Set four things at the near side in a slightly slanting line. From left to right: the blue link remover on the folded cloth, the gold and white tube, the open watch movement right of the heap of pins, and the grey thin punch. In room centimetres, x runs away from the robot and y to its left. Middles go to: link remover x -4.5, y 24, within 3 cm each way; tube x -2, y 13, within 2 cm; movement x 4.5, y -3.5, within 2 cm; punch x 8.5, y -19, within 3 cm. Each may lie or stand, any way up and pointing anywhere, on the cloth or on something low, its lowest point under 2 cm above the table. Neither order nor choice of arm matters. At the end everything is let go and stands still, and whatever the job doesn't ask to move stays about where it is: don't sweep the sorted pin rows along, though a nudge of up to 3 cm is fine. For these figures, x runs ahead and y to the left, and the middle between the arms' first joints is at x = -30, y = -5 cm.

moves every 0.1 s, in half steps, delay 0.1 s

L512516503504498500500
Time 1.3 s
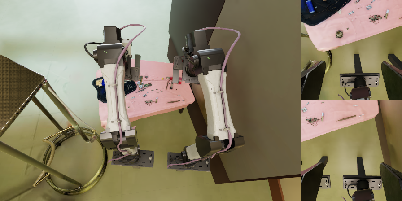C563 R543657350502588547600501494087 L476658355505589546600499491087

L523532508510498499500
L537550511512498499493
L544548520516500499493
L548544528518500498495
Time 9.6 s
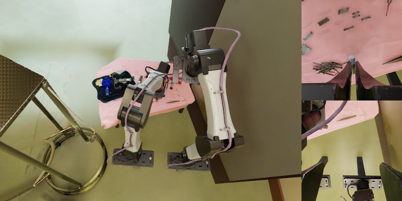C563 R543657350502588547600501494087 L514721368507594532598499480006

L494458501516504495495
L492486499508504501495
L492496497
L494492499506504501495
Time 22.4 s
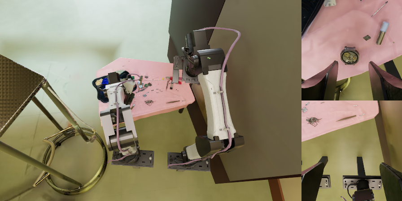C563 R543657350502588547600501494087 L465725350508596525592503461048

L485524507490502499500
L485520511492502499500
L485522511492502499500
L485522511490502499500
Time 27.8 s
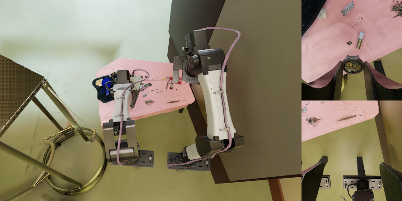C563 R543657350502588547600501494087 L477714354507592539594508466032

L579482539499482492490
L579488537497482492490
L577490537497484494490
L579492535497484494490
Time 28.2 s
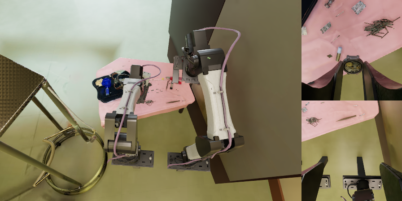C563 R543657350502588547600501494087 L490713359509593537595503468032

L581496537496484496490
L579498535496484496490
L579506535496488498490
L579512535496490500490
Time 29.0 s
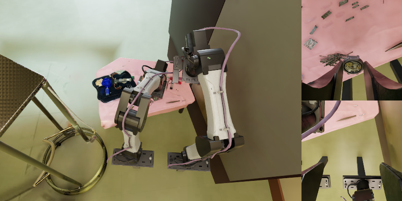C563 R543657350502588547600501494087 L514722367509596526595499470032

L535520517495498508490
L527518512495496510490
L523514514497496508490
L517512508497496508490
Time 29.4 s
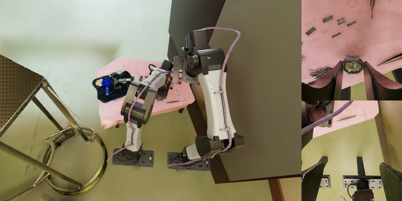C563 R543657350502588547600501494087 L518726369507597522595500469032

L514510505497496508490
L511504507499496508490
L511506507499496506490
L510512505497498506490
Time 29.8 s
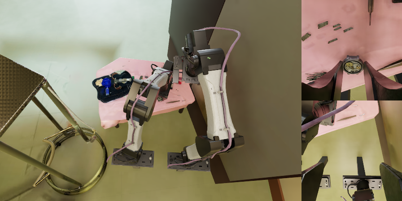C563 R543657350502588547600501494087 L519728369505598520595502469032

L510512505497498506524
L510510505499498506524
L510510503500498504521
L512512499
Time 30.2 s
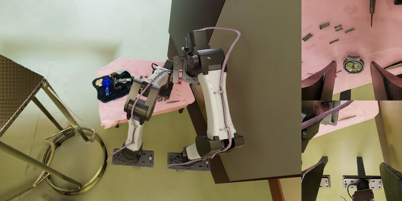C563 R543657350502588547600501494087 L518728369503598520595503469053

L512512499
L512512499
L512512499
L512504501502500498500
L514496503505502492500
L514496501505502492500
L514496501505502492500
L512496503505502494500
L512496503505502494500
L512496503505502494500
L512496503505502494500
L512496503505502494500
L512496503505502494500
L512476503511502491500
L512456503515502489500
L506428505521502486500
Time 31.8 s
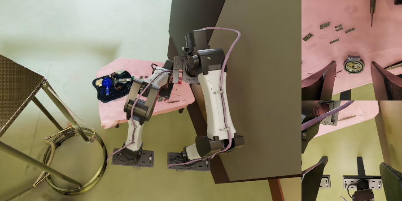C563 R543657350502588547600501494087 L518728369504598521595503469054

L501400508528504484500
L477396514527500486500
L452410516523498490500
L430434514514494495500
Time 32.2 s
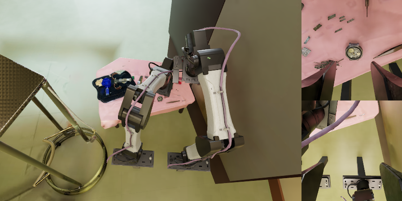C563 R543657350502588547600501494087 L517717370509595531595501469054

L415456506506492499500
L416462500504492500500
L416462498502492500500
L416464498502492500493
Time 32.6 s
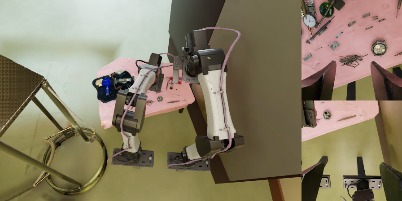C563 R543657350502588547600501494087 L502712373506593536597503478054

L416466500502490500493
L418466501502490500495
L417466505502490500495
L417464507502490500495
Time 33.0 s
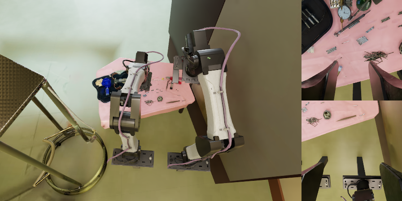C563 R543657350502588547600501494087 L489712374502594534599504485047

L417462513504490500500
L418466517504490500495
L418476515502490500495
L418484515498490498500
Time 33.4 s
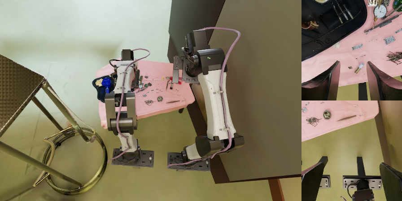C563 R543657350502588547600501494087 L475709375497594535600505494040

L417494513496490498500
L417496513494490497500
L419496513496490498500
L423500513496492498495
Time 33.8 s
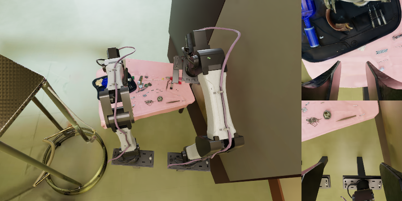C563 R543657350502588547600501494087 L460710377494594533600505503038

L429504512496494498495
L439504511496496498500
L451502510496496496500
L467496507
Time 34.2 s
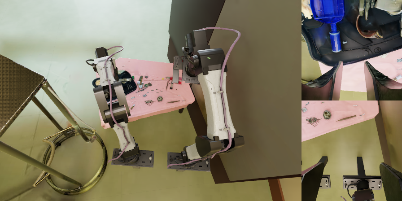C563 R543657350502588547600501494087 L448712379491595530599506510034

L477498506498500496500
L484502505496500496500
L484504505
L484506505496498496500
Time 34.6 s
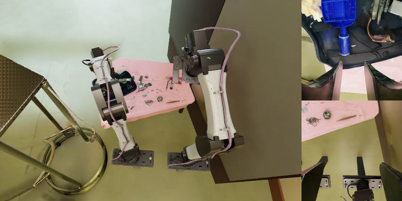C563 R543657350502588547600501494087 L444714380492596528599505511034

L484504503
L485502507498498496500
L485500507
L487498507498498496500
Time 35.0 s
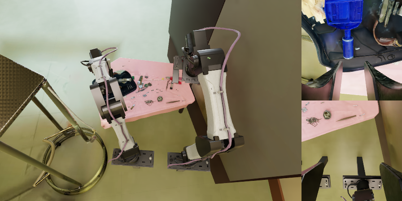C563 R543657350502588547600501494087 L442717379492596526599505513034

L490494505
L494492503
L498490502
L498490502
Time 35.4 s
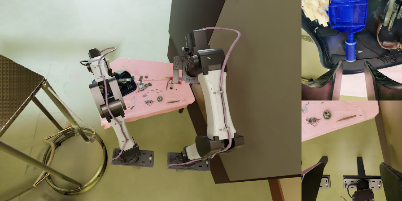C563 R543657350502588547600501494087 L441718380492596526599505513034

L498490502
L498490502
L498490502
L498490502
L498492502
hold
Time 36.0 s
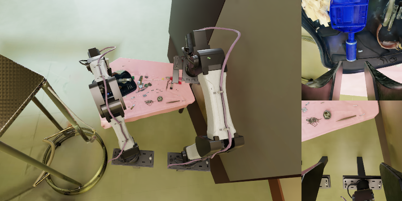C563 R543657350502588547600501494087 L440717380492596526599504514034

hold
hold
hold
hold
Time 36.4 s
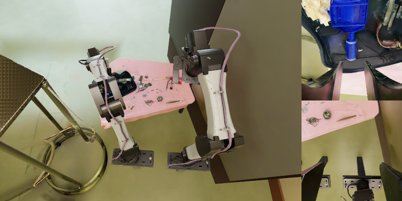C563 R543657350502588547600501494087 L440717380493596525599503514034

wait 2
L496512502498498500500
L490524503496498500500
L488534505494498497500
L488538505492496497500
L491536507494498497500
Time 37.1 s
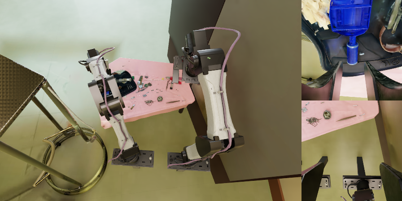C563 R543657350502588547600501494087 L439720380494597522599502514034

L493534505494498497500
L498528504
L498522504496498500500
L498518504
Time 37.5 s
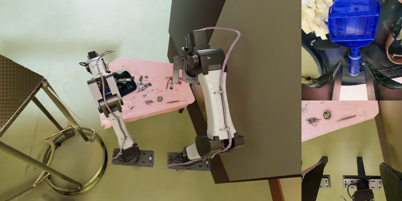C563 R543657350502588547600501494087 L439726381496598518599501514034

L497518506498498500500
L500522500496498500500
L500528496494498497500
L503528490492498497500
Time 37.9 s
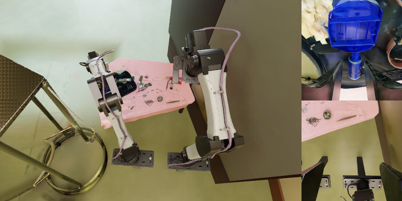C563 R543657350502588547600501494087 L438727381497598518599501514034

L505530488492498497500
L505528486492498497467
L503526486494498499467
L499526486492498501483
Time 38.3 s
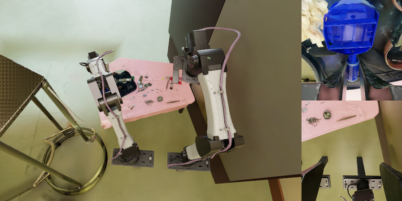C563 R543657350502588547600501494087 L439728382499598518599499514017

L497526486492498503484
L497524486492498503484
L495506491497498506490
L492488497501498508490
L492466495507498509490
L492444495511498511490
L492416495519498514490
L492392495525498516490
L494408495521498516490
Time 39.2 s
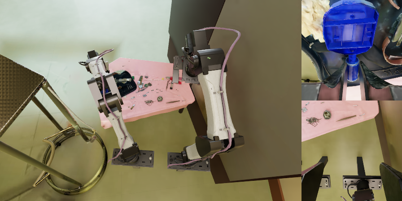C563 R543657350502588547600501494087 L439721382497597523599500514017

L495438493513498513490
L495474490505498509490
L497490488501498506490
L497490488501498506490
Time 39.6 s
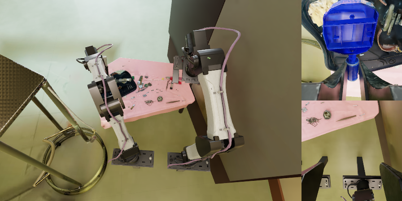C563 R543657350502588547600501494087 L439715383494596528599502514017

L497488490501498506490
L497486490501498506490
L497486490501498506490
L497486490501498506490
L495486490501498506490
L495486491501498506490
L495486491501498506490
L495486493501498506490
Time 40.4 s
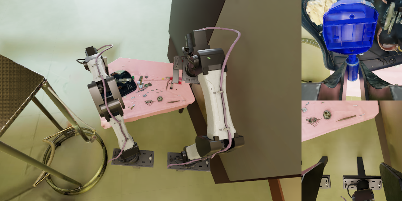C563 R543657350502588547600501494087 L439716382495596528599502514017

L497484494503498506490
L497484494503498506490
L497484494503498506490
L495484493503498506490
L495482493503498506490
L494482497503498506490
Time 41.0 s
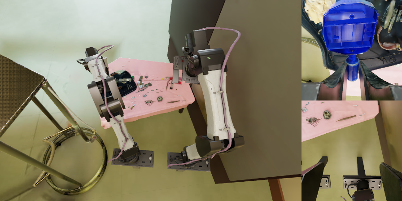C563 R543657350502588547600501494087 L439716381495596527599501514017

L494484497503498506490
L494486497503498506490
L494486497501498506490
L494486497503498506490
L494486499503498506490
L494486499503498506490
L497478492505506509490
L499470484507512511490
L508470459509524513490
